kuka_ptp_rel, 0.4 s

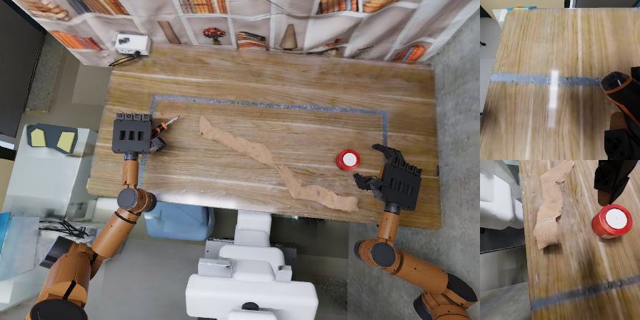R joints 121 -68 37 89 -48 -87 -78, 580 -384 121, 17 33 -93, -61 77 16, 112, tips -95 -58 161, -150 -177 146, -125 -198 143, -37 -90 42, -19 -109 35. L joints -94 -64 -87 91 -132 36 -68, 667 475 62, 4 1 -100, 73 68 4, 21, tips -98 76 147, -101 118 140, -66 121 138, -37 90 42, -19 109 35. Camera 408 75 1059, 18 2 -98, 9 -100 -1

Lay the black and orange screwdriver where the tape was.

R: GRIP(112.1)
L: PTP_REL {A1 0.62, A2 -2.32, A3 -1.61, A4 -7.31, A5 10.57, A6 -5.38, A7 -9.84}
L: GRIP(18.1)
